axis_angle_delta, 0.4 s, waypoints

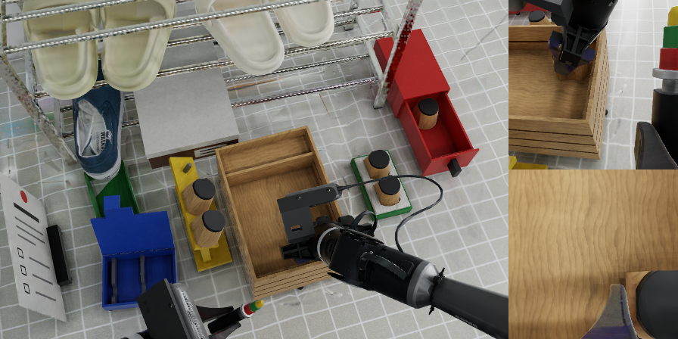R 301 -88 122, 47 1 -88, 4 -100 0, 56. L 173 83 231, 25 -82 -51, -97 -21 -14, 16. Camera 19 79 997, 43 -10 -90, -22 -98 0

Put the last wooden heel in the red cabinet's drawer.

right position: 0.1 0.3 -0.5; rotation: -0.95 0.25 0.17 0.3; gripper: 1.6
left position: 0.0 0.0 0.0; rotation: 0.31 0.75 -0.58 0.1; gripper: 0.0
